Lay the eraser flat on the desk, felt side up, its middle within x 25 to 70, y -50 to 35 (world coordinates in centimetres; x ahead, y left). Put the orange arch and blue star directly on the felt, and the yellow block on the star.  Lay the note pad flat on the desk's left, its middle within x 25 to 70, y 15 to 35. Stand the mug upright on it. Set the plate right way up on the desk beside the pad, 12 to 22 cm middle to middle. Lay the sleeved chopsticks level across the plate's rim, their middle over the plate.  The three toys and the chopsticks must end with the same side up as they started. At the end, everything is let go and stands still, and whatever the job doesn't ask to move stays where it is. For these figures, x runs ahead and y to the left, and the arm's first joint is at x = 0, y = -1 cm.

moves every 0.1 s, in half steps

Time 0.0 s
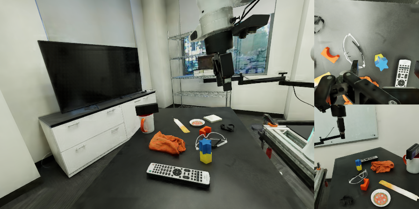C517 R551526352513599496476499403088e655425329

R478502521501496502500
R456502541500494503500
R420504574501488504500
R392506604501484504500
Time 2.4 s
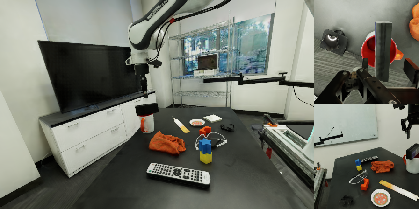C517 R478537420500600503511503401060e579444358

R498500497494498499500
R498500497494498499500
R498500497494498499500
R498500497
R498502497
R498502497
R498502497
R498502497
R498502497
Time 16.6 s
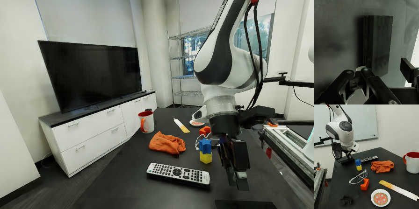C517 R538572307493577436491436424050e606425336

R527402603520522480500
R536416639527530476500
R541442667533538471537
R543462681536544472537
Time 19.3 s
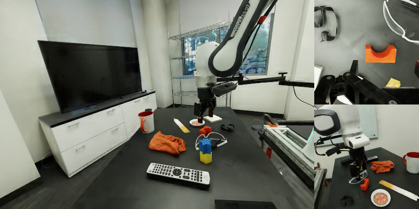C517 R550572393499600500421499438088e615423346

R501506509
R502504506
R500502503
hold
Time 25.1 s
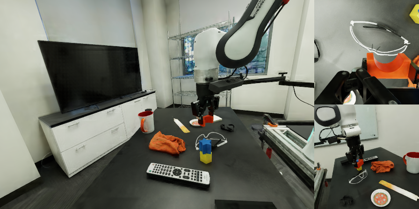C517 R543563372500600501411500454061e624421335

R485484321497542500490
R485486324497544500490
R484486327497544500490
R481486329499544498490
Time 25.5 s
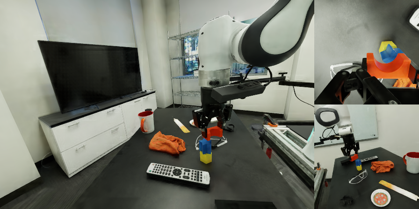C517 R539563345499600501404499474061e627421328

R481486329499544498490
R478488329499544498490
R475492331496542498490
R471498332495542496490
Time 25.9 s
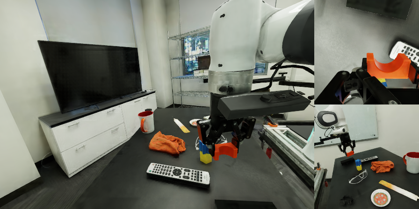C517 R536563321498600502400498495061e627421324

R471520353494536495490
R474540374494530495490
R478560415494520495490
R480574445494514495490
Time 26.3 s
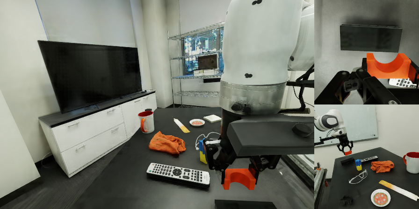C517 R534568304498600503400498509061e618422325

R482558471494508495490
R482536481492506496490
R481512484493504497490
R482498488
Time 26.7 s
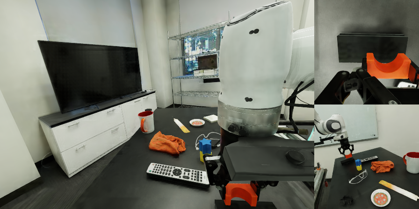C517 R534574302500600501401500512061e608424329

R483492490
R485492493
R487492492
R488494494
R488494494
R488494494
R488494494
R488494494
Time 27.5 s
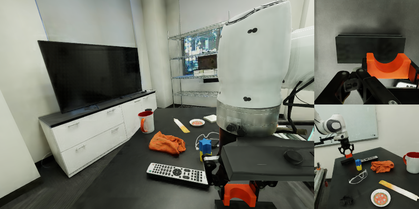C517 R533574302500600501401500512061e608424329

R490494493
R494496495
hold
hold
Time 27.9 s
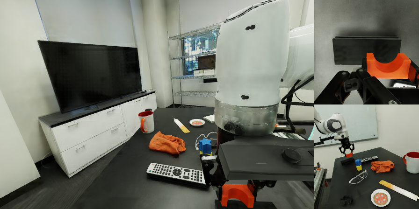C517 R532573301499600500401499512061e608424330

hold
hold
R502510499502500496490
R502520496504502495490
R499532496504502495490
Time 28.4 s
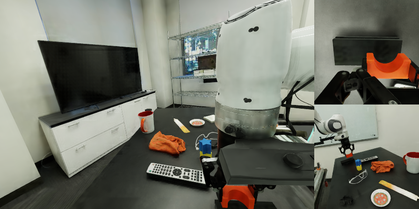C517 R532575301500600501401499512061e606425330

R499540496502504496490
R499538498
R498534497
R495524493
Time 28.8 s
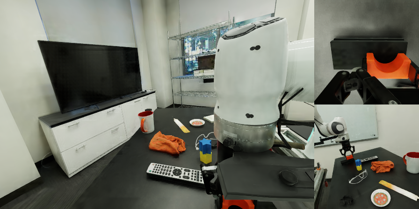C517 R532579301502600503401502513061e600427333

R495516493
R495510493
R497506495
R497502495
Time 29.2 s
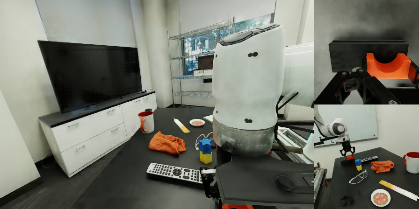C517 R532581301502600502401502514061e598427334

R498502497
R498502497
R498502497
R498502497500498503525
R498502497500498503525
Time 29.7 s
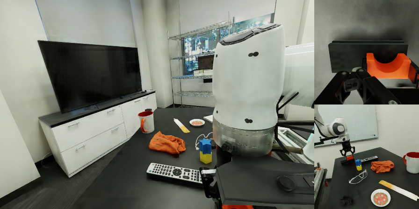C517 R532581301502600502401502513064e598427334

R499502498498500501525
R499502498498500501518
R499502498498500501510
hold
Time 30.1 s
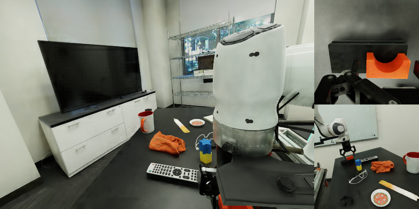C517 R532581301502600502401502513086e598427334

hold
hold
hold
hold
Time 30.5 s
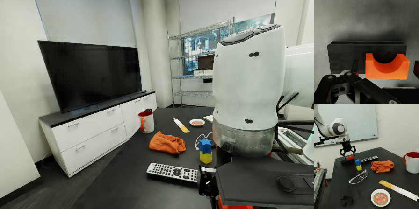C517 R532581300502600502401501513086e597428334

hold
hold
hold
R503476500
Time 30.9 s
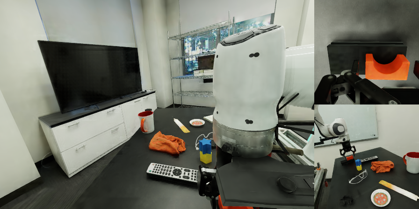C517 R532581300502600502401501514086e598427333

R503450500
R503426510503494500500
R505406528506486501500
R510400572507464503500
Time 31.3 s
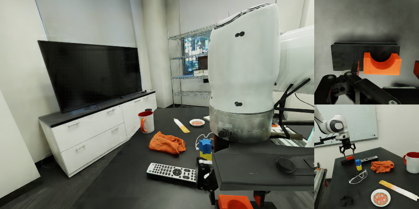C517 R530573299502600498401502510086e605425331

R515402610507446503500
R523416646507428503485
R525428666506420501485
R529444671504414499487
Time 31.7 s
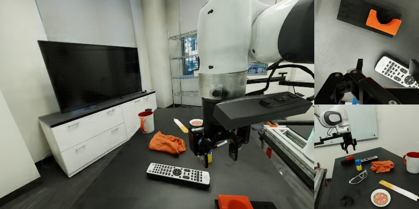C517 R530562318500600500403500476072e620422327

R530454666503412498500
R529470654502414499500
R529482644500416497500
R527504611502432496500
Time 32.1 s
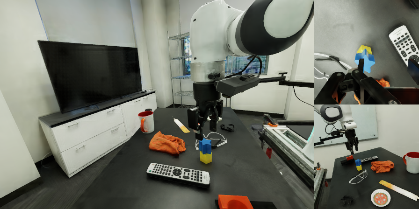C517 R531558341498600499422498438070e626421329

R527522582502450496500
R520524545505468497500
R513520522503482498500
R510512510503490498500
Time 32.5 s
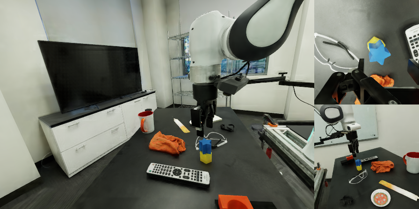C517 R533560348499600499432499427070e624421331

R509506509503492498500
R507502510503494498500
R507502510503496498500
R507502510
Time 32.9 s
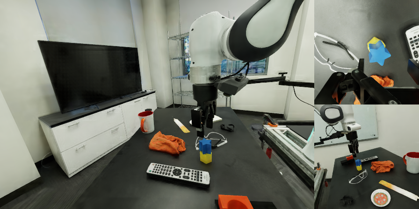C517 R533560348499600499432499426070e624421331

R507502510
R507502510
R507502510
R507502510
R507502507
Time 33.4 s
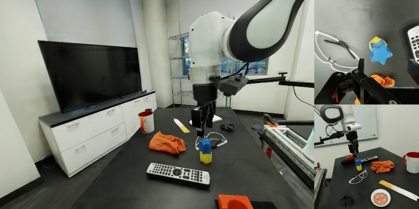C517 R533560349500600500433500426070e624421331

R505502504
hold
hold
hold
hold
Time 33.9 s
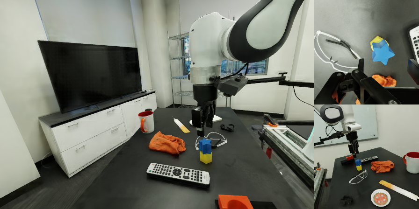C517 R534560349500600500433500425070e624421331

hold
hold
hold
hold
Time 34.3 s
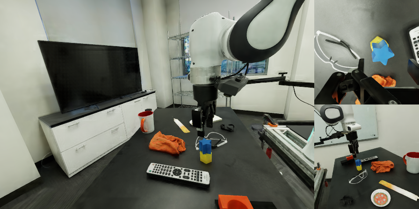C517 R534561349500600500434500425070e623421331

hold
R497518500
R494534499
R490554500
R487566499
R486572498
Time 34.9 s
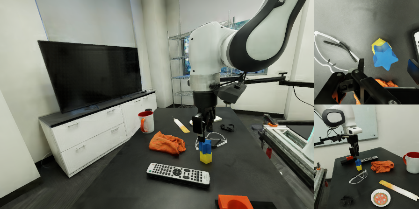C517 R534567349502600500435501424070e618422334

R488572497
R488558497
R488542497
R488526497
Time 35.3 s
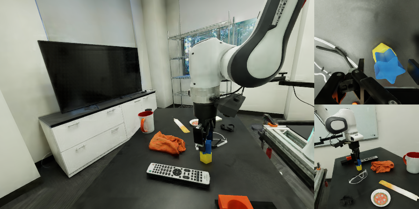C517 R534575349502600500435501424070e610423338

R486514498501504504500
R484506499501504504460
R486502500501504504460
R486500500501506504460
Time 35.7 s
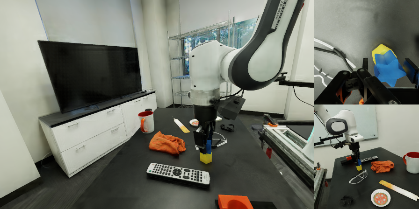C517 R534577349502600500436501423055e608424339

R486500500501506504460
R487500499501506504460
R488500501501504504460
R488500501501504504460
